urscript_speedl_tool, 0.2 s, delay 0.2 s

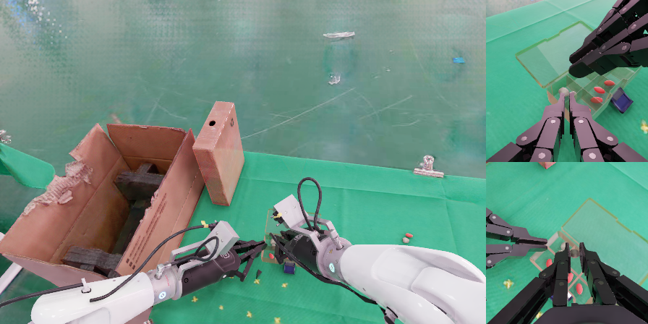R 9 675 338, -36 75 56, 84 0 54, 13. L -40 685 323, 70 52 49, 58 0 -82, 4. Camera 725, -9 75 66, 99 12 0

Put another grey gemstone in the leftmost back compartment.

speedl(in_tool([0.002, -0.003, 0.012, 0.00, 0.02, 0.00]), a=5) # right
rq_move(255) # right
speedl(in_tool([-0.001, -0.001, -0.002, 0.00, 0.00, 0.00]), a=5) # left
rq_move(246) # left
